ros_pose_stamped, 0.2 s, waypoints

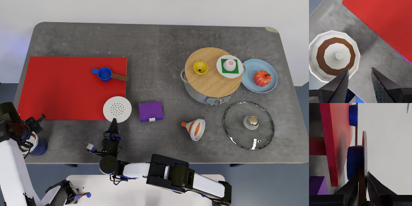R 273 126 137, 100 -9 -1, 1 0 100, 11. L 216 427 184, 26 23 -94, 67 -74 0, 29. Camera -1 -3 993, 38 -3 -92, -1 -100 3
right_pose: {position: {x: 0.2727, y: 0.1262, z: 0.1375}, orientation: {x: 0.523, y: 0.482, z: 0.474, w: 0.519}}
right_gripper: {position: 0.0106}
left_pose: {position: {x: 0.2156, y: 0.4274, z: 0.1837}, orientation: {x: -0.918, y: -0.355, z: -0.163, w: 0.061}}
left_gripper: {position: 0.0286}

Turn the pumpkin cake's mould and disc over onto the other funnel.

right_pose: {position: {x: 0.2771, y: 0.1160, z: 0.1610}, orientation: {x: 0.557, y: 0.440, z: 0.507, w: 0.490}}
right_gripper: {position: 0.0000}
left_pose: {position: {x: 0.2157, y: 0.4273, z: 0.1838}, orientation: {x: -0.918, y: -0.355, z: -0.164, w: 0.061}}
left_gripper: {position: 0.0284}
